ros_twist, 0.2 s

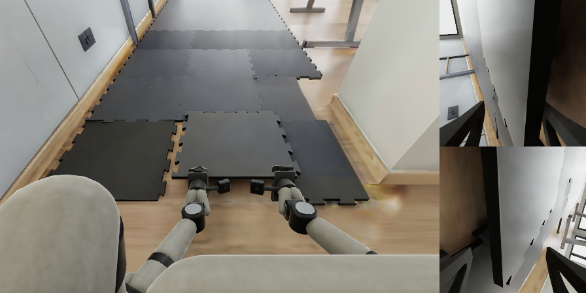R 536 -146 108, 84 1 -54, 54 1 84, 74. L 565 136 90, 91 1 -40, -40 0 -92, 54. Base. Camera 64 60 750, 70 0 -71, 0 -100 0

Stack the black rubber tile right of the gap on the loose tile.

right_twist: {linear: {x: 0.000, y: 0.000, z: 0.000}, angular: {x: 0.00, y: 0.00, z: 0.00}}
right_gripper: {position: 0.074}
left_twist: {linear: {x: 0.013, y: 0.001, z: 0.033}, angular: {x: 0.00, y: -0.10, z: 0.02}}
left_gripper: {position: 0.052}
cmd_vel: {linear: {x: 0.000, y: 0.000}, angular: {z: 0.00}}
